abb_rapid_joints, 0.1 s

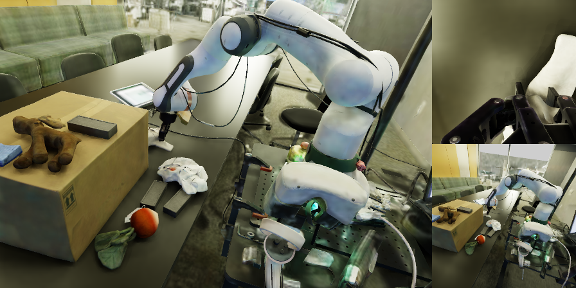R joints -28 71 3 -78 11 159 -50, 635 -306 24, 17 4 -98, -21 98 0, 27. Camera 190 656 678, 16 -84 -52, -95 -27 15
MoveAbsJ [-28.2,71.5,2.6,-78.4,10.9,158.9,-49.7], vmax, fine, tool0;
g_MoveTo 27.1;

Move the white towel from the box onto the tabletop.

g_MoveTo 66.8;
